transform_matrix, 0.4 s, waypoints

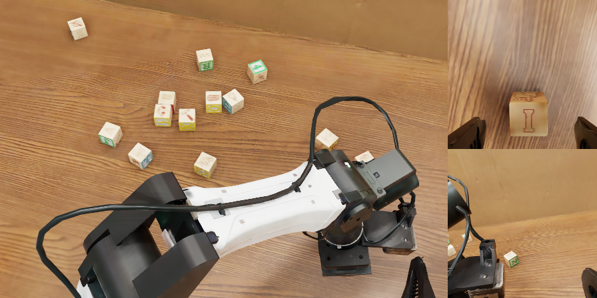R 245 -229 195, 99 13 -2, 13 -97 -21, 98. L 297 -116 55, 5 -26 -97, -98 -21 0, 58. Camera 2 10 819, 49 11 -87, 23 -97 0
right matrix: 0.051 0.127 0.991 0.245 -0.207 -0.969 0.135 -0.229 0.977 -0.212 -0.024 0.195; gripper: 0.098
left matrix: 0.203 -0.978 0.051 0.297 -0.944 -0.209 -0.256 -0.116 0.261 0.004 -0.965 0.055; gripper: 0.058

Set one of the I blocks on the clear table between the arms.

right matrix: 0.051 0.127 0.991 0.245 -0.207 -0.969 0.135 -0.229 0.977 -0.212 -0.023 0.195
left matrix: 0.226 -0.973 0.048 0.293 -0.943 -0.231 -0.240 -0.111 0.245 0.009 -0.970 0.031
